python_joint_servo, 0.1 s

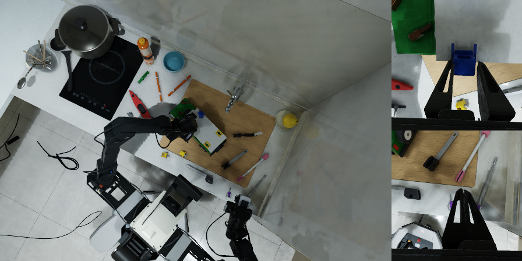R joints 51 59 -40 -1 -35 2, 296 -201 200, 67 24 -70, 34 -94 0, 0. L joints -37 91 -84 36 28 -19, 383 181 149, 39 -3 -92, -10 -100 -1, 24. Camera 237 8 1458, 12 10 -99, 65 -76 1
right.servo_j([0.885, 1.030, -0.690, -0.021, -0.610, 0.032])
right.gripper.move(0.000)
left.servo_j([-0.649, 1.589, -1.468, 0.624, 0.487, -0.329])
left.gripper.move(0.024)

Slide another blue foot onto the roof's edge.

left.servo_j([-0.643, 1.605, -1.496, 0.633, 0.486, -0.326])
left.gripper.move(0.000)
